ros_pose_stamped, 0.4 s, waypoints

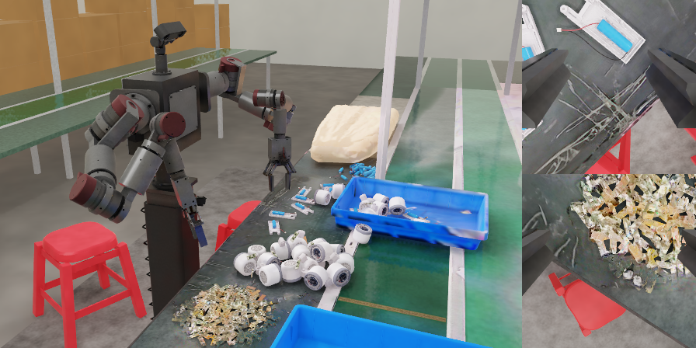R 319 -480 166, 32 -3 -95, 60 -77 23, 82. L 356 138 109, 3 -6 -100, -77 -64 2, 55. Camera 932 -1681 863, -32 88 -34, 94 34 0
right_pose: {position: {x: 0.3192, y: -0.4798, z: 0.1658}, orientation: {x: 0.929, y: 0.334, z: 0.146, w: 0.070}}
right_gripper: {position: 0.0819}
left_pose: {position: {x: 0.3561, y: 0.1380, z: 0.1093}, orientation: {x: 0.905, y: -0.424, z: 0.027, w: 0.022}}
left_gripper: {position: 0.0554}

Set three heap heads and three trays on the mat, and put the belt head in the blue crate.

right_pose: {position: {x: 0.3187, y: -0.4800, z: 0.1654}, orientation: {x: 0.929, y: 0.334, z: 0.145, w: 0.070}}
left_pose: {position: {x: 0.3627, y: 0.0480, z: 0.0983}, orientation: {x: 0.850, y: -0.524, z: 0.040, w: 0.027}}
left_gripper: {position: 0.0556}
